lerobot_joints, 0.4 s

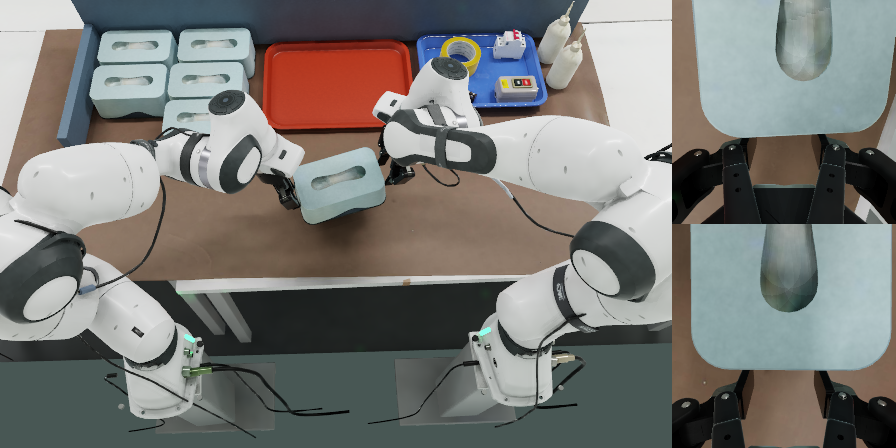R joints 19 -16 15 -147 26 136 -88, 346 -119 116, -5 26 -96, 97 26 2, 52. L joints -43 -21 -5 -153 -23 142 48, 297 99 99, -4 -26 -96, -96 -26 11, 51. Camera -292 11 1175, 43 -1 -90, -2 -100 0
{"right_j1.pos": 19.1, "right_j2.pos": -16.2, "right_j3.pos": 14.6, "right_j4.pos": -146.7, "right_j5.pos": 25.6, "right_j6.pos": 135.6, "right_j7.pos": -87.6, "right_grip.pos": 59, "left_j1.pos": -42.7, "left_j2.pos": -20.5, "left_j3.pos": -4.6, "left_j4.pos": -153.4, "left_j5.pos": -22.7, "left_j6.pos": 141.6, "left_j7.pos": 48.2, "left_grip.pos": 59}

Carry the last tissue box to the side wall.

{"right_j1.pos": 22.2, "right_j2.pos": -9.9, "right_j3.pos": 18.2, "right_j4.pos": -141.5, "right_j5.pos": 28.3, "right_j6.pos": 138.8, "right_j7.pos": -82.6, "right_grip.pos": 60, "left_j1.pos": -42.0, "left_j2.pos": -25.9, "left_j3.pos": -2.6, "left_j4.pos": -155.9, "left_j5.pos": -22.5, "left_j6.pos": 141.8, "left_j7.pos": 52.7, "left_grip.pos": 59}
